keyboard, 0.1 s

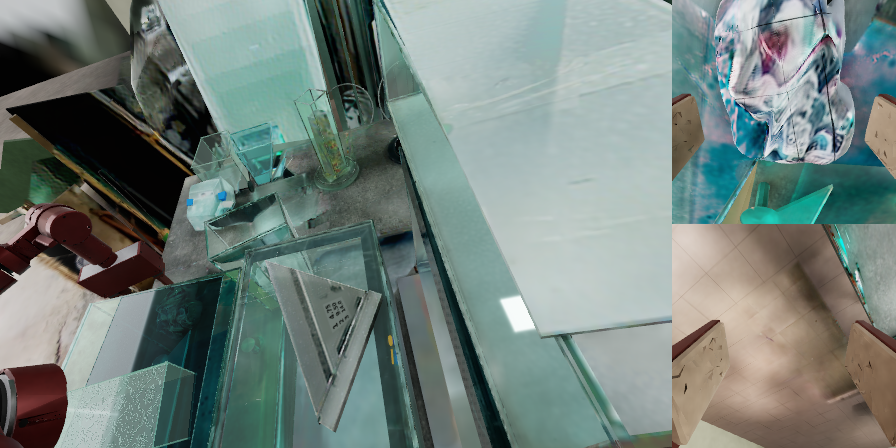R 349 191 -164, 22 97 -7, 51 -6 86, 54. L -617 568 378, 0 100 0, 94 0 35, 74. Base. Head 34 54. Camera 678, -20 74 64, 96 26 0

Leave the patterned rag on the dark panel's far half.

R> x1
